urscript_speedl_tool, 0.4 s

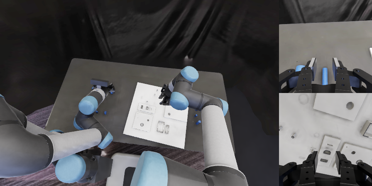R 148 816 354, -30 96 -3, 7 -1 -100, 30. L -183 811 452, 14 65 75, 98 0 -18, 28. Camera 951, 2 90 44, 100 -2 0

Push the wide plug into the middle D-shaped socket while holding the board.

speedl(in_tool([0.065, 0.207, 0.131, 0.23, -0.30, 0.52]), a=5) # right
rq_move(164) # right
speedl(in_tool([0.000, 0.000, 0.000, 0.00, 0.00, 0.00]), a=5) # left
rq_move(171) # left
